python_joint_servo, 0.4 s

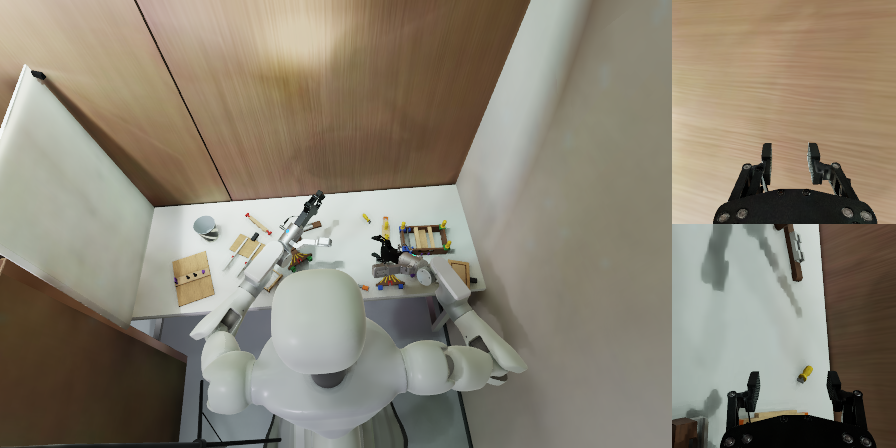R joints 3 59 -18 -107 -14 -9 29, 481 -196 101, 66 61 -44, 57 -3 82, 64. L joints -41 25 52 -77 47 -5 17, 620 -1 262, 71 -63 31, 25 -18 -95, 33. Camera -136 -29 1298, 52 -2 -85, -7 -100 -3
right.servo_j([0.047, 1.022, -0.306, -1.867, -0.242, -0.165, 0.515])
right.gripper.move(0.064)
left.servo_j([-0.708, 0.435, 0.914, -1.351, 0.815, -0.088, 0.299])
left.gripper.move(0.033)

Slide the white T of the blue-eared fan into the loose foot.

right.servo_j([0.094, 1.105, -0.348, -1.915, -0.374, -0.200, 0.589])
left.servo_j([-0.799, 0.442, 0.997, -1.274, 0.986, -0.145, 0.372])
left.gripper.move(0.032)
